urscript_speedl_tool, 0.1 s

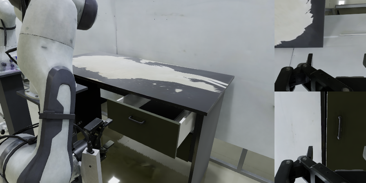R -77 375 535, 57 -5 82, 2 100 5, 88. L -612 -52 1437, 28 87 40, -82 -1 58, 88. Camera 665, 1 39 92, 100 -3 0

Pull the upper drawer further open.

speedl(in_tool([0.003, 0.053, 0.054, 0.32, 0.00, 0.02]), a=5) # right
rq_move(35) # right
speedl(in_tool([0.000, 0.000, 0.000, 0.00, 0.00, 0.00]), a=5) # left
rq_move(1) # left
